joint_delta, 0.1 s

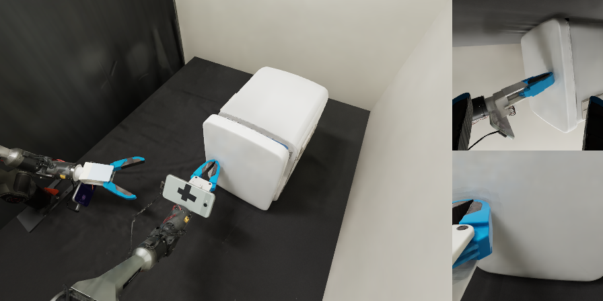R joints 7 99 -44 8 -43 137, 519 -105 183, 95 28 -16, 28 -96 -5, 0. L joints 43 81 -12 25 -55 -48, 308 40 168, 64 -75 -19, 77 63 11, 117. Camera 244 -437 874, 41 41 -82, 70 -71 0

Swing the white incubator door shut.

R504519483502502497500 L500500500500500500501
